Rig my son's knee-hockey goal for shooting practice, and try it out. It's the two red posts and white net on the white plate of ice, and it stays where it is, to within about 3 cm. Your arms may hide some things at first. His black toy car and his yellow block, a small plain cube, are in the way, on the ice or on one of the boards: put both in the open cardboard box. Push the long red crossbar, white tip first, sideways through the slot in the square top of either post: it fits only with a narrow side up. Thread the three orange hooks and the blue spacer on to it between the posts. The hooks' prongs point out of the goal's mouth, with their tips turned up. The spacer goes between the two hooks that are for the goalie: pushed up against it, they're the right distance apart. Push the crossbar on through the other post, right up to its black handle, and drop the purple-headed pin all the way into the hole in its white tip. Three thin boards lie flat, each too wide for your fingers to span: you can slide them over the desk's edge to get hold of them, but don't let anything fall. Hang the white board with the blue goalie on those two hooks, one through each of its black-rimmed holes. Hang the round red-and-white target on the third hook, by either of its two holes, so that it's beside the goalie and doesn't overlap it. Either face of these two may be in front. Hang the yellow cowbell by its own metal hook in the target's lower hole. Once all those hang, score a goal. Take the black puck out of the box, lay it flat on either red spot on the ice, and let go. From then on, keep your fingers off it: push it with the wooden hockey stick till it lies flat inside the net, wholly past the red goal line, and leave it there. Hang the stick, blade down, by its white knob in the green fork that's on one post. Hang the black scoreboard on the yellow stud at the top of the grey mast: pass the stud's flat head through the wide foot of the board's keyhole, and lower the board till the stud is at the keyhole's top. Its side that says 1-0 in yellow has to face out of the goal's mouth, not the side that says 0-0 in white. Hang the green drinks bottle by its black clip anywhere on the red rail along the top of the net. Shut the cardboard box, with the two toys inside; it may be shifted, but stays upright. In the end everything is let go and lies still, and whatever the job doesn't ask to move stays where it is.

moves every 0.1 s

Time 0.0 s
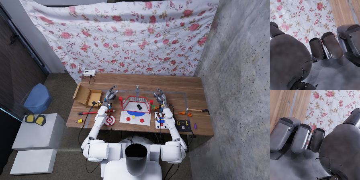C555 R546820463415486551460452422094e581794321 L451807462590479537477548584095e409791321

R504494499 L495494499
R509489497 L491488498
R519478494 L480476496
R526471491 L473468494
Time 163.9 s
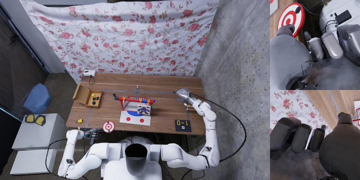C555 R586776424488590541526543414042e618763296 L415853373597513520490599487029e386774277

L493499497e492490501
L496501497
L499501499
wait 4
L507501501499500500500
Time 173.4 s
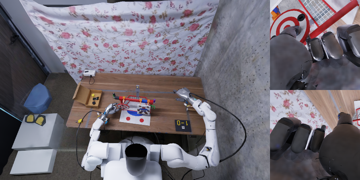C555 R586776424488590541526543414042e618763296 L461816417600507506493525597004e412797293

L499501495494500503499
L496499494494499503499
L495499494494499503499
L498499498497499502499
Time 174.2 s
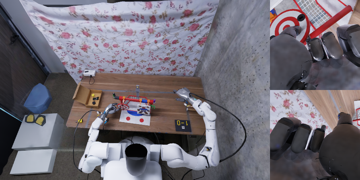C555 R586776424488590541526543414042e618763296 L461816417599512506490532594004e409795290

L500499507
L500499504
hold
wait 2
L500500498498499501500
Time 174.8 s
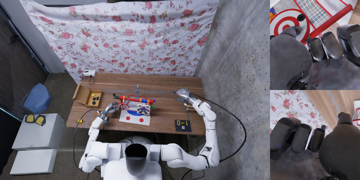C555 R586776424488590541526543414042e618763296 L461816418599512506490533594004e409795291

L500500495495498503500
L500499494495498503500
L500499493496498503500
L501500498497499502500
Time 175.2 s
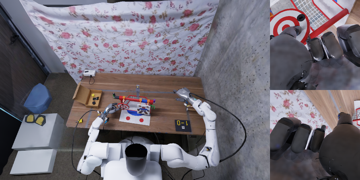C555 R586776424488590541526543414042e618763296 L461816417598516509486539591004e408794287

L501499503
L501499504
L501499505
L501499506
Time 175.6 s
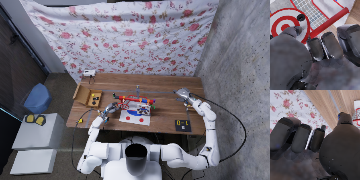C555 R586776424488590541526543414042e618763296 L461816419598516509485539591003e408794288

L501499504
hold
hold
hold
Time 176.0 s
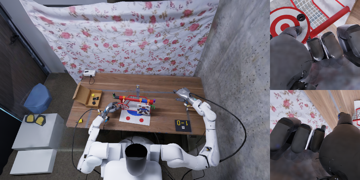C555 R586776424488590541526543414042e618763296 L461815420598516509485539591003e408794289

hold
hold
L500501498499498501500
L500501496497496502500
L500499494496495502500
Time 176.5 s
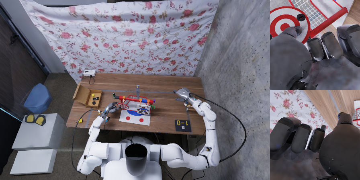C555 R586776424488590541526543414042e618763296 L461816419598519512481542589002e408794286

L500499493496495501500
L501499493496495501500
L501500493496495501500
L501499493496496502500
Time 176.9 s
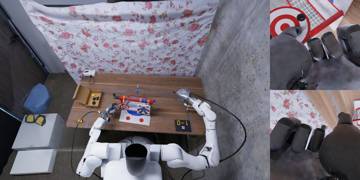C555 R586776424488590541526543414042e618763296 L461816418596522518474546585002e408793281

L501500492496496502500
L502499494498497501500
L502499496
L502500498
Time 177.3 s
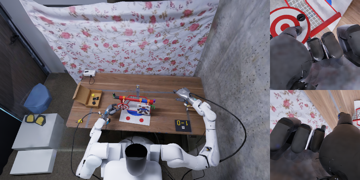C555 R586776424488590541526543414042e618763296 L461816417595524521470548582002e408792279

L502500498
L501500498
L501500498
L501500499
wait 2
L502500499
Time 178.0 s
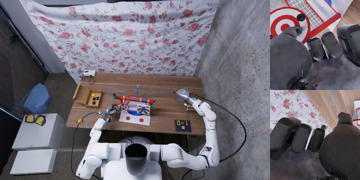C555 R586776424488590541526543414042e618763296 L461816416595524521470548582002e408792278

L503500499
L502501499
hold
hold
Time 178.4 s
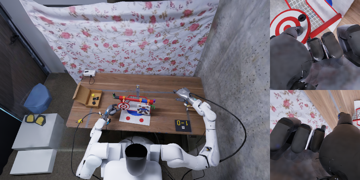C555 R586776424488590541526543414042e618763296 L461816416595524521470548582000e408792278

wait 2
L501503502
L501504503
L500503503
L500501502
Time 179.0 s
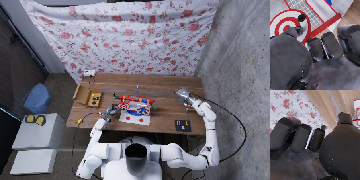C555 R586776424488590541526543414042e618763296 L461816417595524521470548582000e409793279

hold
hold
hold
L500501500500501500538
L500501500500501500538
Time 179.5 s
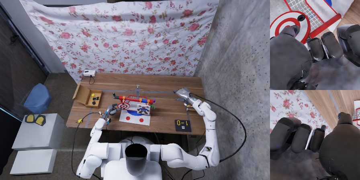C555 R586776424488590541526543414042e618763296 L462817417595524520470548583022e409793279

L499500500500500500523
hold
hold
hold
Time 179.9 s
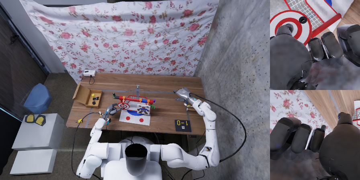C555 R586776424488590541526543414042e618763296 L462817417595523520471548583035e408793279

hold
L491500501
L482500503
L474501504
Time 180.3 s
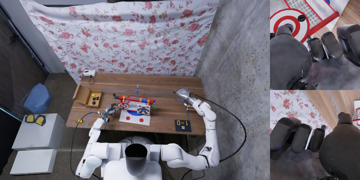C555 R586776424488590541526543414042e618763296 L457817417595523520471548583035e407792280

L472500504
L463501503500500504500
L454503502500501508500
L441505497500502516500
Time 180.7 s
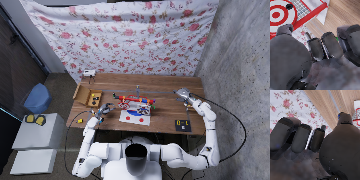C555 R586776424488590541526543414042e618763296 L445817418594527519470547583035e402789281

L434507492500504522500
L431506487500505525506
L431506485500504525506
L432507482500504526506
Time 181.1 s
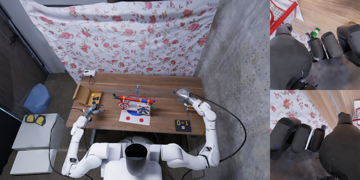C555 R586776424488590541526543414042e618763296 L416819413579559514461532586040e389777280

L432508480499505526500
L433509479499505527505
L434509479499504527500
L436512478499505527500
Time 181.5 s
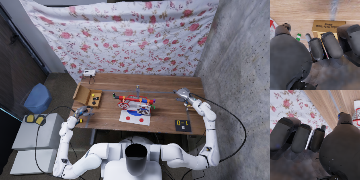C555 R586776424488590541526543414042e618763296 L390822406552585509458516589045e381766277

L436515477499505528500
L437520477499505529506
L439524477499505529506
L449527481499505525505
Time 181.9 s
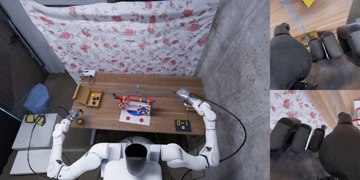C555 R586776424488590541526543414042e618763296 L365830399514599508462498593050e378759274

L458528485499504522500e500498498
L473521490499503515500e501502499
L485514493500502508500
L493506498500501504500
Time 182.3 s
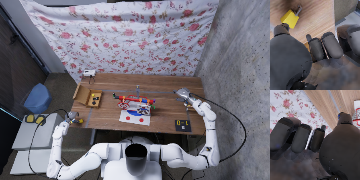C555 R586776424488590541526543414042e618763296 L354837395495600508467491594052e378759274

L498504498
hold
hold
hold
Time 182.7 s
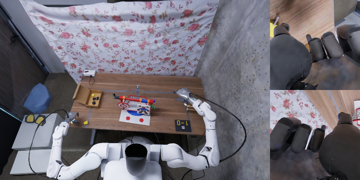C555 R586776424488590541526543414042e618763296 L354838395494600507467491594052e378759274

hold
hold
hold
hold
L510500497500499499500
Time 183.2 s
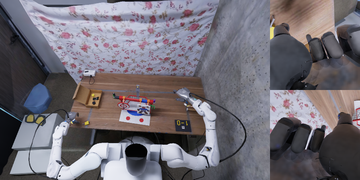C555 R586776424488590541526543414042e618763296 L354838395494600507467491594052e378759273

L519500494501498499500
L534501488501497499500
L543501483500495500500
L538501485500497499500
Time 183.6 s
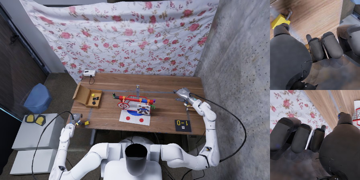C555 R586776424488590541526543414042e618763296 L367837391494599508462490592052e382761265

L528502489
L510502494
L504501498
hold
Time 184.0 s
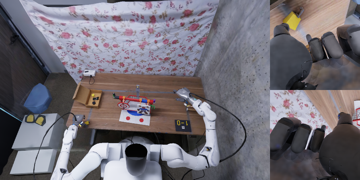C555 R586776424488590541526543414042e618763296 L371838389494600508462491592052e384762262

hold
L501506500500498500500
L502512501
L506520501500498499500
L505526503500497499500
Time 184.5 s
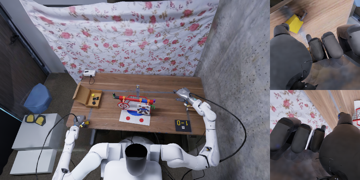C555 R586776424488590541526543414042e618763296 L372844389494600507459491591052e385764262

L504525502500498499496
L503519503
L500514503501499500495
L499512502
